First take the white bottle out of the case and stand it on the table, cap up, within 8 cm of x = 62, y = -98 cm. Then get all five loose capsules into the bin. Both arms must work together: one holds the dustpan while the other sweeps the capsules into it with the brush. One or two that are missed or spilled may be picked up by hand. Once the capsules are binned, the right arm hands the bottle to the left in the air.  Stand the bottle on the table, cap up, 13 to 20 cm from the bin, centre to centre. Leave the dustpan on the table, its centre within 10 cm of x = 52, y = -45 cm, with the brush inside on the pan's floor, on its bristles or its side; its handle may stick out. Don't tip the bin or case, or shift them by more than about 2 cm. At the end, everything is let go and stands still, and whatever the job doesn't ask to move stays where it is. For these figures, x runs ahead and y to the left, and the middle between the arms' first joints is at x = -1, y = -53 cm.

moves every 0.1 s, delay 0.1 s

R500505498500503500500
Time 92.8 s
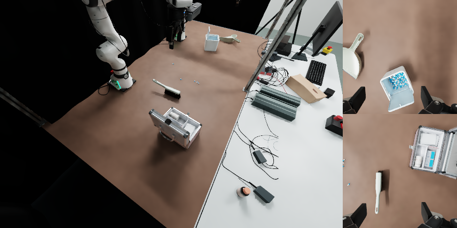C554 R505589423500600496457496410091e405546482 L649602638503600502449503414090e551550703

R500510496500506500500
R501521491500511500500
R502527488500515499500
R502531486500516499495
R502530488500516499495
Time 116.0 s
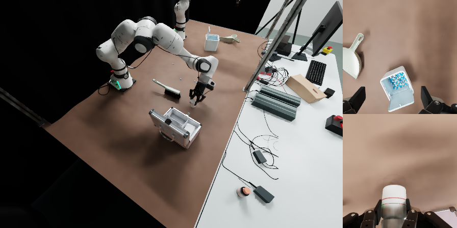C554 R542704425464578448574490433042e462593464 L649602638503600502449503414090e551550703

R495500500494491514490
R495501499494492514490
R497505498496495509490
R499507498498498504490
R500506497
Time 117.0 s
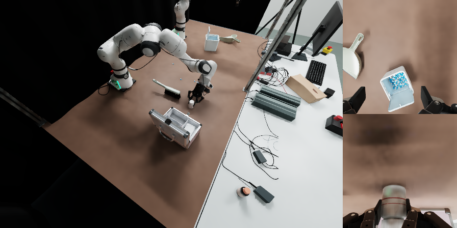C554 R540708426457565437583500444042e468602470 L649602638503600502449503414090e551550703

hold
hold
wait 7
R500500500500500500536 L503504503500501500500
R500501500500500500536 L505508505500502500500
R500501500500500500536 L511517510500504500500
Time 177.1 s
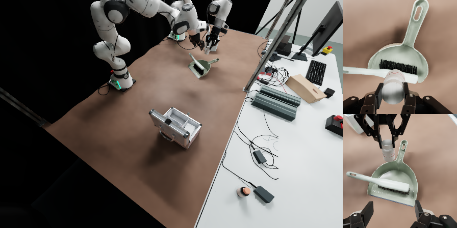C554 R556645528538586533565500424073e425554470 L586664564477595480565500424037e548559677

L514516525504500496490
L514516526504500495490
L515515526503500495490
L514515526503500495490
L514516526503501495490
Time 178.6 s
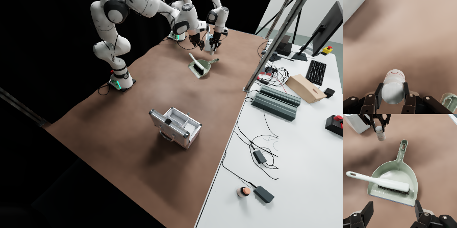C554 R556646528538586533565500424073e425554470 L610689605497600498565500424037e550556683

L514515524502500497490
L514514522
L509509514
L506510509500501499490
L504511507
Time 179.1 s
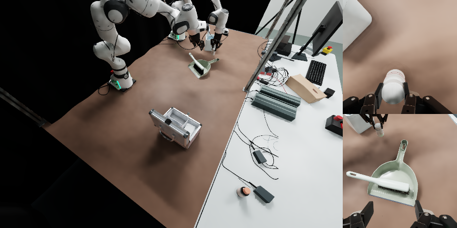C554 R556646528538586533565500424073e425554470 L615695614500600500565500424037e552557684

L504512507501500499490
L504510505
L502507502
L502508502
L502507503
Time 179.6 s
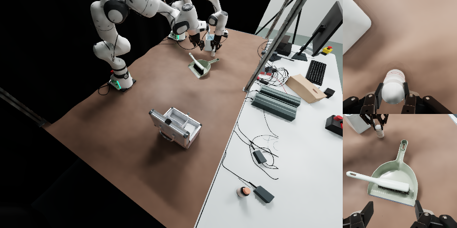C554 R556646528538586533565500424073e425554470 L617700617500600501566500425037e553558682

L501506502
L500506501
L500507501
L500505501
L500502501
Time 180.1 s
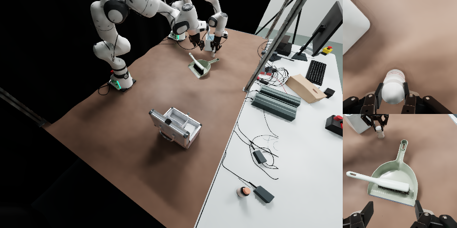C554 R556646528538586533565500424073e425554470 L617703617501600501566500425037e554559681

L500502501
L500502501
L499502501
L499502501
L499502501
L499502501
L499502501
L499502501500500500531
L499502501500500500531
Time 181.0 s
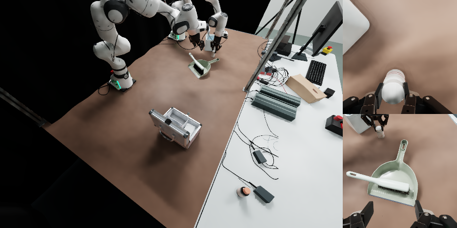C554 R556646528538586533565500424073e425554470 L617703617501600501565500424037e554559681

L499502501500500500531
L500500499500500500523
L500497499500500500514
L500496500500500500505
L500483501
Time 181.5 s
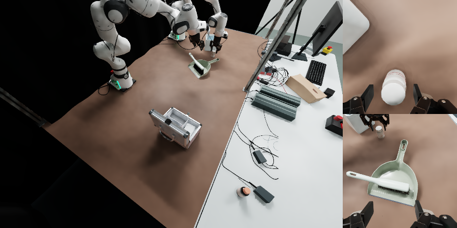C554 R556646528538586533565500424073e425554470 L617703617501600500565500424069e554559682

L499470501
L499457502
L499455502
L499467502
L500478501
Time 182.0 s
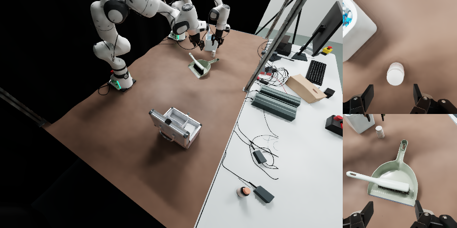C554 R556646528538586533565500424073e425554470 L617686617501600500565500424069e549553689

L500493501
hold
hold
hold
hold
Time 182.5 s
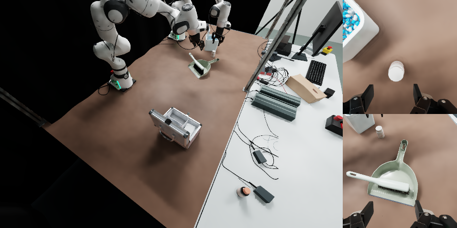C554 R556646528538586533565500424073e425554470 L617682617501600500565500424069e548552691

hold
hold
hold
hold
hold
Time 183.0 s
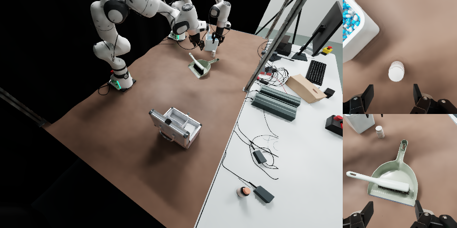C554 R556646528538586533565500424073e425554470 L617682617501600501565500424069e548552691

hold
hold
hold
hold
hold
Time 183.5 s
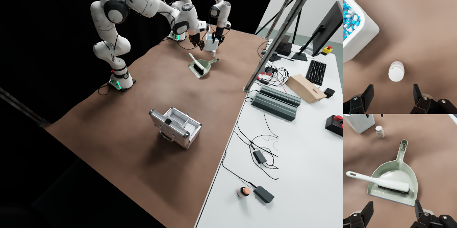C554 R556646528538586533565500424073e425554470 L617682617501600501565500424069e548552691

hold
hold
hold
hold
hold
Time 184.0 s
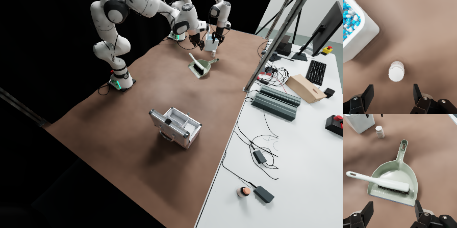C554 R556646528538586533565500424073e425554470 L617682617501600501565500424069e548552691

done
